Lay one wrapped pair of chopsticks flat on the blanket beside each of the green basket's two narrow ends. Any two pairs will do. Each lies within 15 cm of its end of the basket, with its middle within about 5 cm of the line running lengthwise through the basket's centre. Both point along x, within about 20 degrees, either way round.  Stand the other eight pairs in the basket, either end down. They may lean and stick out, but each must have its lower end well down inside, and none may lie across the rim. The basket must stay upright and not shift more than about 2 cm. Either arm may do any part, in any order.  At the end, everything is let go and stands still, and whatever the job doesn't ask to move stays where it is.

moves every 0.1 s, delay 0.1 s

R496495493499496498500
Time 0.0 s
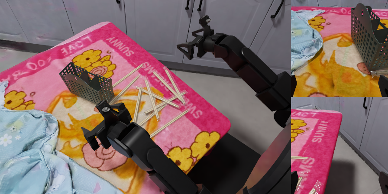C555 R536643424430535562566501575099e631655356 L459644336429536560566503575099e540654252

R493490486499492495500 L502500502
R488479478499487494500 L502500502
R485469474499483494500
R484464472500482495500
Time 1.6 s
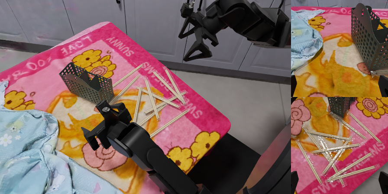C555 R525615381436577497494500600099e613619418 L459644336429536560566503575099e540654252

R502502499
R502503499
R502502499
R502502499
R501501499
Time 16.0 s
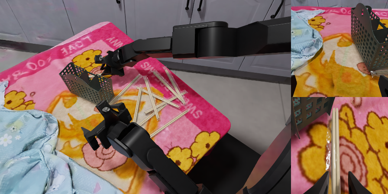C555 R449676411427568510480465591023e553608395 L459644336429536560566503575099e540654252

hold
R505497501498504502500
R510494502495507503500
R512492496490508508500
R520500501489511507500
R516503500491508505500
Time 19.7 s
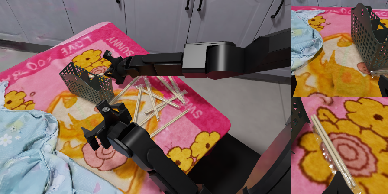C555 R452679410420555522525497597000e562625389 L459644336429536560566503575099e540654252

R490501501
R493501503
R494501503
R494501504
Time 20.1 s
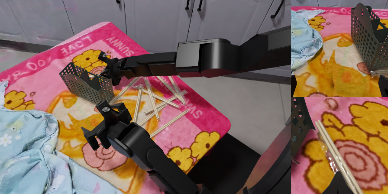C555 R448679408420555522525497597000e556620387 L459644336429536560566503575099e540654252

R494501503
R497501503
R498501504
R498500504
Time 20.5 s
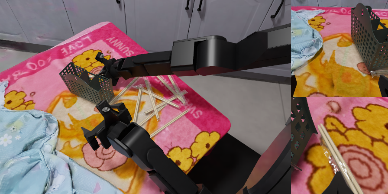C555 R445679407420555522525497597000e551616385 L459644336429536560566503575099e540654252

R499501504
R501501504
R501500505
R501500505e497493502
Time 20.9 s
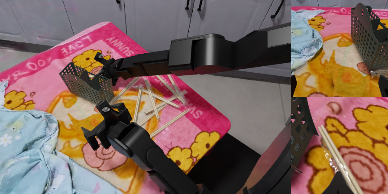C555 R444679407420556522525496597000e550614385 L459644336429536560566503575099e540654252

R501500505
R501500505503499499500
R501500504
R502500504
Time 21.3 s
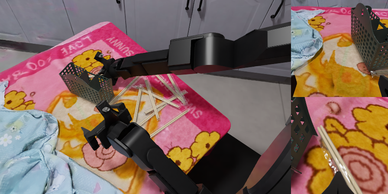C555 R444679408420556522525497597000e549613385 L459644336429536560566503575099e540654252

R501500503
hold
hold
hold
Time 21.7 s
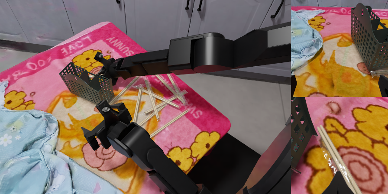C555 R444679408420556522525496597000e549613385 L459644336429536560566503575099e540654252

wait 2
R503497501
R507494502
R513492504500499502514
R520497507500498502506
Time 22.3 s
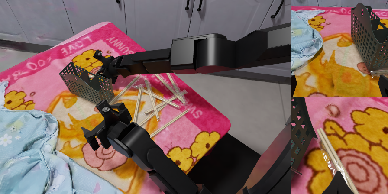C555 R446677408421557522525496597001e552616387 L459644336429536560566503575099e540654252

R512496503500498503500
R509495502500498502500
R509497502500498501505
R510499500500497502505
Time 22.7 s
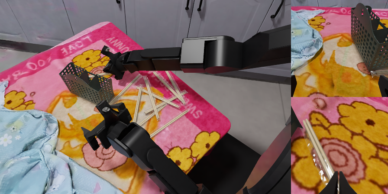C555 R451675413421557522524495597002e561622392 L459644336429536560566503575099e540654252

R512504503500498501505
R513506505
R510505501
R508505497
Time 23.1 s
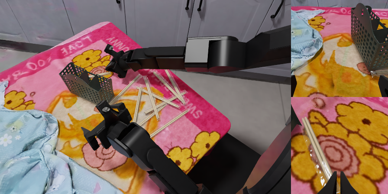C555 R454675415420556521522495597004e565623394 L459644336429536560566503575099e540654252

R508504497
R508505498
R508505498e508503504
R505505497e505501503
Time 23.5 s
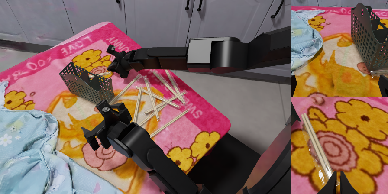C555 R456676415420556521522495597004e568625395 L459644336429536560566503575099e540654252

R504503497
R502501498
R502501498
R502501498
R502501498
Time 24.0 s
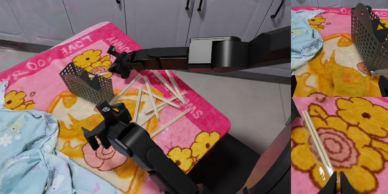C555 R457677415420556520521495598004e568624395 L459644336429536560566503575099e540654252

R502502498
R502503498
R501502499
hold
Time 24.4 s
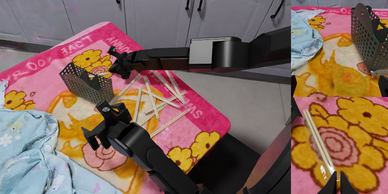C555 R457677414420556520521495598004e569625395 L459644336429536560566503575099e540654252

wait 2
R501502500
R502505499
R500507499
R498508499
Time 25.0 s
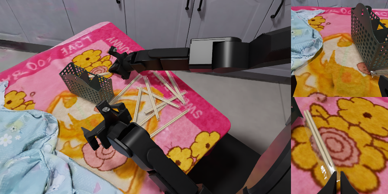C555 R457677414419555520521495598004e569625395 L459644336429536560566503575099e540654252

R494506498
R491503498
R488504495
R487504494
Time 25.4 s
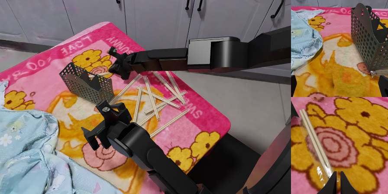C555 R456678415419554521522495597004e567624394 L459644336429536560566503575099e540654252

R487504493
R487504493
R488504493
R489504494
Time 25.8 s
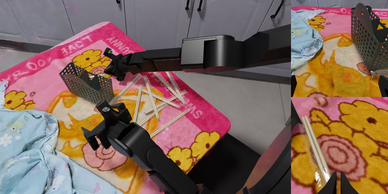C555 R451678414419554521522495597004e560620392 L459644336429536560566503575099e540654252

R492504495
R494504496
R493503496
R493504495
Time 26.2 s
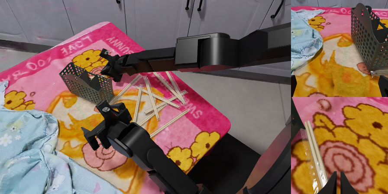C555 R448678413419554521522495597004e555616390 L459644336429536560566503575099e540654252

R500500500500500500500
R500500500500500500500
R499499496
hold
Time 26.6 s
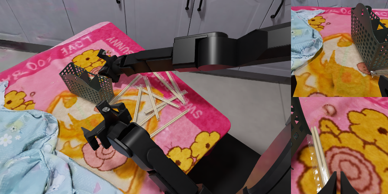C555 R446677411417553520521496598004e553615389 L459644336429536560566503575099e540654252

R501502500
R501502500
R504500500
R506498499
R508497494498499499500
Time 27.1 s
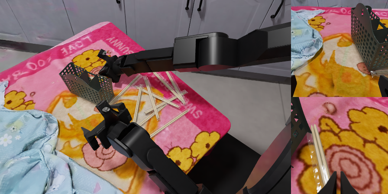C555 R447678411418554520521496598004e554616389 L459644336429536560566503575099e540654252

R506495490497498499500
R503493487496498500500
R501494492
R500495494
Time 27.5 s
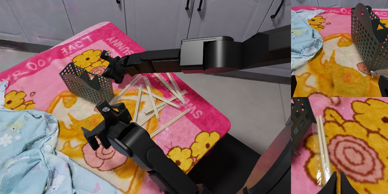C555 R451678408420558517519498598004e560621391 L459644336429536560566503575099e540654252

R502497495499500500500
R504500493
R503500495498500500500
R503501495
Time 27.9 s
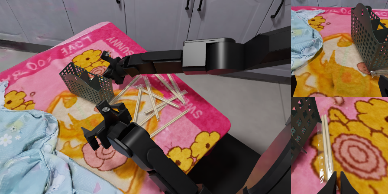C555 R451678406420558516518499598004e562623391 L459644336429536560566503575099e540654252

R502499497
R501498498
hold
hold
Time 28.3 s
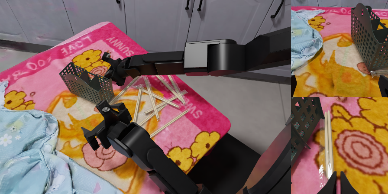C555 R452678405420559515518499598004e563624391 L459644336429536560566503575099e540654252

hold
hold
hold
hold
